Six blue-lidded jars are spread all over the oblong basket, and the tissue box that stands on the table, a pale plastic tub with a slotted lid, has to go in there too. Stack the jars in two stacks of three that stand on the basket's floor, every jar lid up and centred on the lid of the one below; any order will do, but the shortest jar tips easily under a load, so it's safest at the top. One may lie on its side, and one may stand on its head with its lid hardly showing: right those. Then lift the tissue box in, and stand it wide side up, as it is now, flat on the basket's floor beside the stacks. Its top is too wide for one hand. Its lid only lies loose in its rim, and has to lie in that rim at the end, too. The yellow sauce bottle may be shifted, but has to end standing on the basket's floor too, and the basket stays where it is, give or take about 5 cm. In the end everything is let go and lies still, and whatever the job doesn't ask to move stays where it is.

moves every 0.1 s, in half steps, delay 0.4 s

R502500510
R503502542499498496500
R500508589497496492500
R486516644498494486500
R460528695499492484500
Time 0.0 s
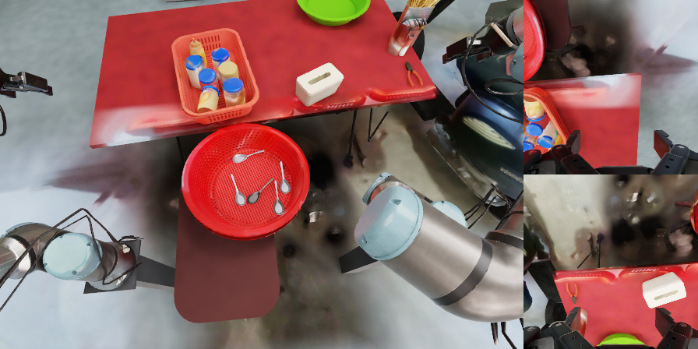C564 R624630393495588548400499492088 L348632370497588548400501493088

R426540728503492481500
R430536685504494485500
R405544685508494487500
R394546664508496489500
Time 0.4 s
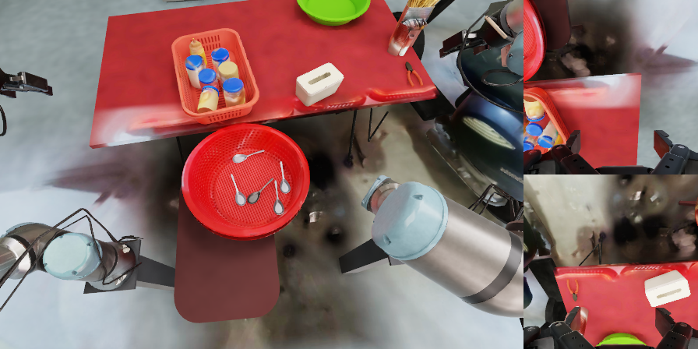C564 R624631401497588547400502490088 L348632370497588548400501493088

R400542637509496491500
R424530597507498495500
R448520559506498497500
R472510531
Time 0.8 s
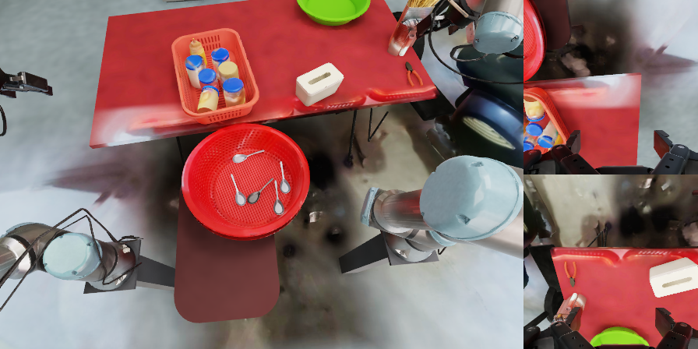C564 R616635425502588548401509487088 L348632370497588548400501493088

R486504514
R493502507
R497500505
hold
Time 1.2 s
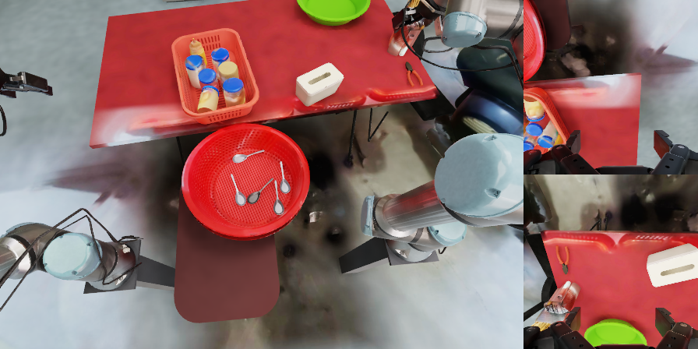C564 R606639439503586550402512487088 L348632370497588548400501493088

hold
hold
hold
hold
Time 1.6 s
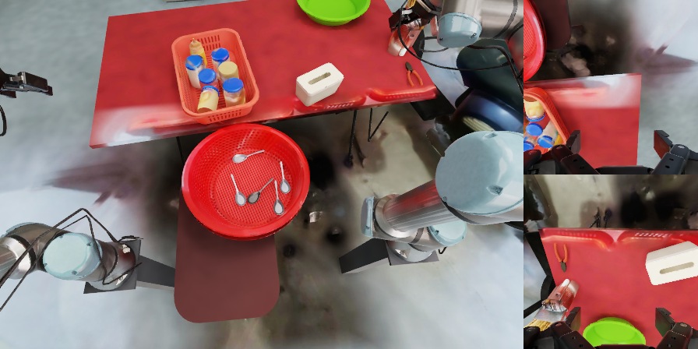C564 R605640440503586551402512486088 L348632370497588548400501493088

R493504507
R466514532502500498500
R421532567506500497500
R363554605512498496500
R292580634517496495500
R319568609516498498500
R261590612520496499500
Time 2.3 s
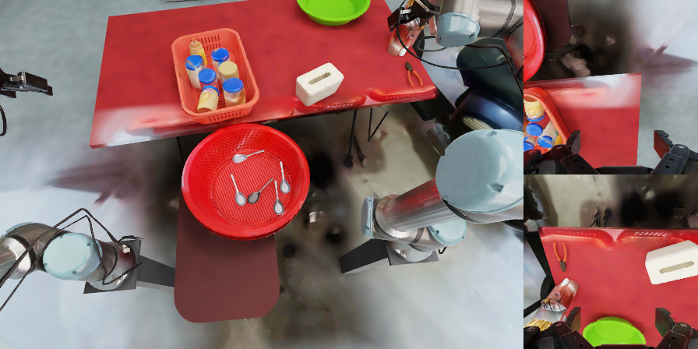C564 R603640441504586551402512486088 L348632370497588548400501493088

R314570578516498499500
R246598574523496503500
R299578550516498501500
R225608539523496506500
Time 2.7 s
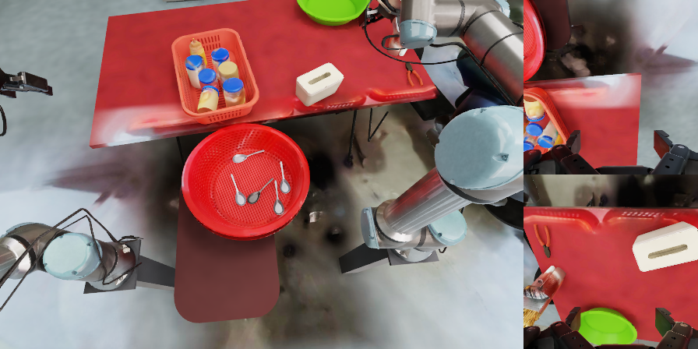C564 R584647455505583556402515486088 L348632370497588548400501493088

R283586522519496505500
R210618499524496510500
R276592491520496509500
R214624458525496514500
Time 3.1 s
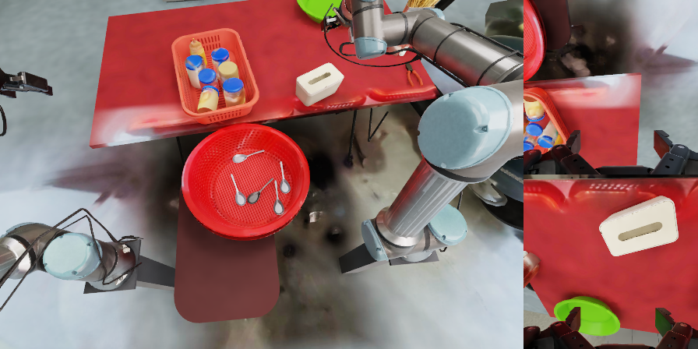C564 R558658465504578562402516486088 L348632370497588548400501493088

R281596459518496511500
R233622422521494517500
R297594435516496514500
R268614401519494517500
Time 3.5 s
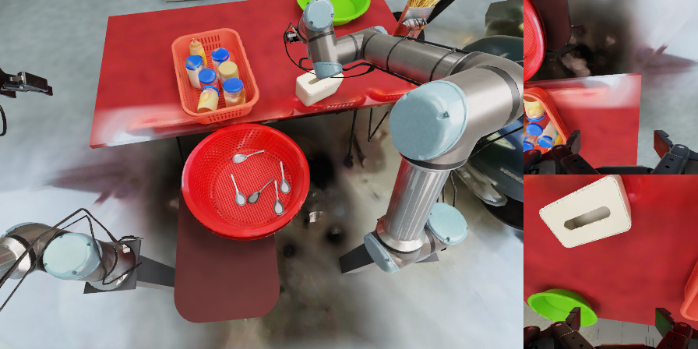C564 R528670466500572569402514486088 L348632370497588548400501493088

R327588420514496514500
R314600396515496516500
R325598388515496518500
R350586398513496516500
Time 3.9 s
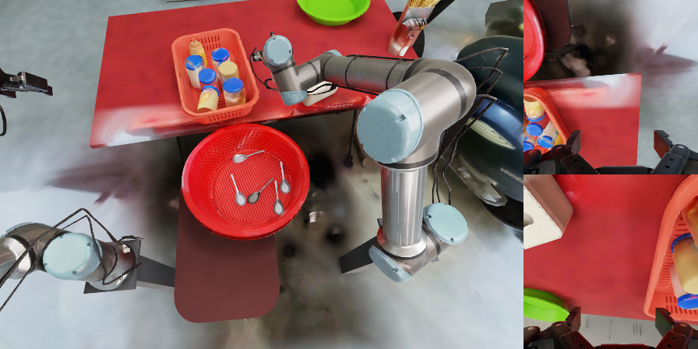C564 R498683460495566575402509485088 L348632370497588548400501493088

R393562424508498511500
R436540451505498507500
R467522473
R484512486
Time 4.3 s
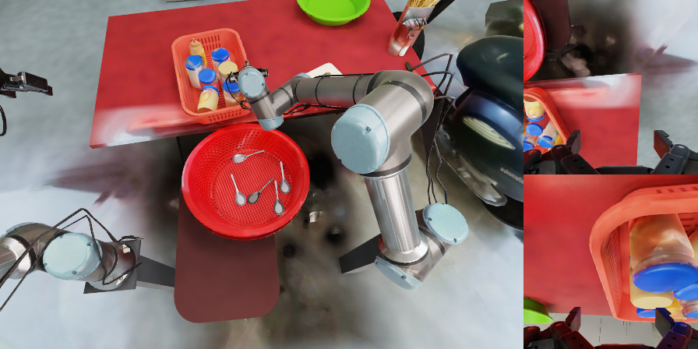C564 R476694448489560579401504484088 L348632370497588548400501493088

R493506493
R497504496
R498502498
hold
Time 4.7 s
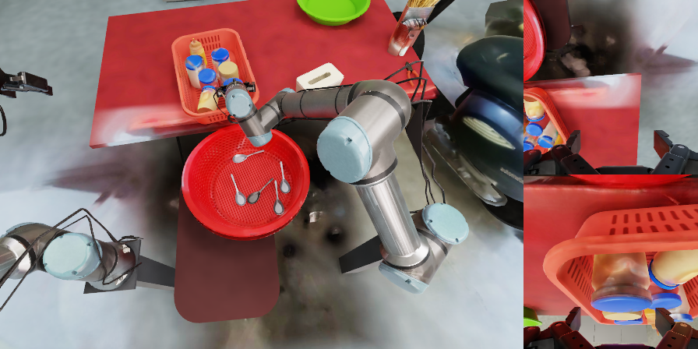C564 R466700441486558580402500483088 L348632370497588548400501493088

hold
hold
hold
R499504508
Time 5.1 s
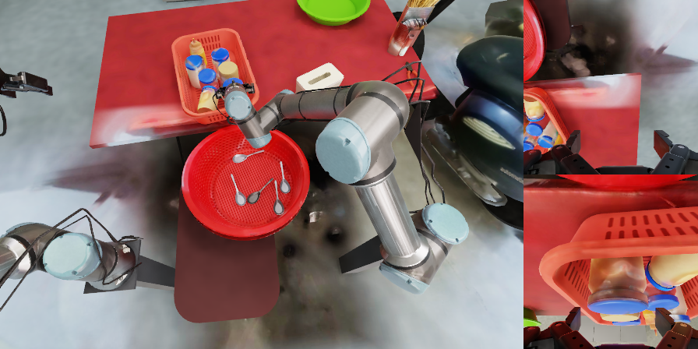C564 R465701440486557581402500483088 L348632370497588548400501493088

R496512515
R496512515
R495516521
R496516523
R496518525
R498518525
R497518523
R499518520
